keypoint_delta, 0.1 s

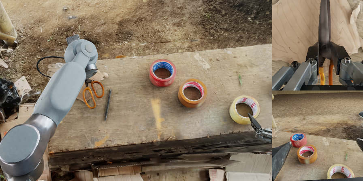R 369 917 360, -39 28 88, 92 1 40, 101. L -193 1159 576, -10 97 23, 91 0 41, 18. Camera 1192, 0 91 41, 100 0 0

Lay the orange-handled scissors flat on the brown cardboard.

L488500505491499499506499505
